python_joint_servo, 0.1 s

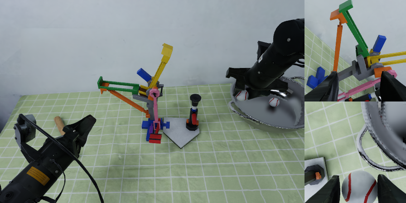R joints 10 98 -80 1 55 27, 408 -223 174, 35 8 -93, -28 -94 -18, 33. L joints -10 70 -7 16 -56 -68, 294 191 203, 91 -40 -9, -14 -52 84, 38. Camera 13 14 547, 71 4 -70, 0 -100 -7
right.servo_j([0.175, 1.718, -1.403, 0.011, 0.957, 0.480])
right.gripper.move(0.033)
left.servo_j([-0.170, 1.223, -0.116, 0.286, -0.983, -1.187])
left.gripper.move(0.038)

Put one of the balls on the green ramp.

right.servo_j([0.265, 1.646, -1.362, -0.034, 0.941, 0.512])
right.gripper.move(0.000)
left.gripper.move(0.040)
